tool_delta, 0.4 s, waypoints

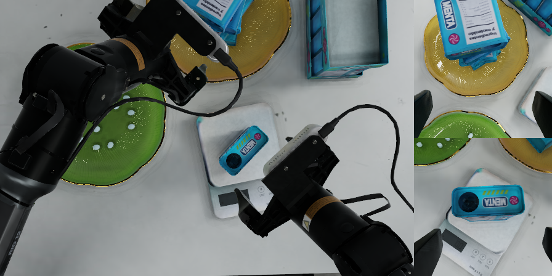R 74 659 -44, -39 84 37, 71 2 71, 100. L -61 603 128, 32 89 34, 70 2 -71, 99. Camera 805, -2 100 0, 100 2 0

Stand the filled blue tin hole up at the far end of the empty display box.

R505500500499502498500 L502498499499501500501
